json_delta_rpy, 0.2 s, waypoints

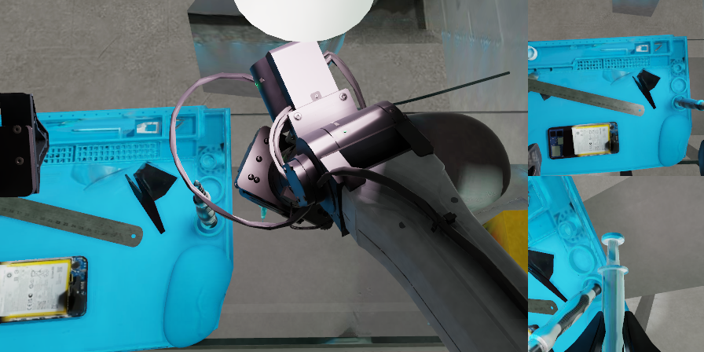R 301 -9 113, 21 29 -94, -35 -87 -34, 13. L 277 221 302, 45 -1 -89, 0 -100 2, 98. Camera 101 -1 700, 34 0 -94, -1 -100 0

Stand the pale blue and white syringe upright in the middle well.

{"right": {"position": {"x": -1.2, "y": 12.2, "z": 10.2}, "rotation": {"roll": 3.7, "pitch": 13.9, "yaw": -7.6}, "grip": 0.00}, "left": {"position": {"x": 0.0, "y": 0.0, "z": 0.2}}}
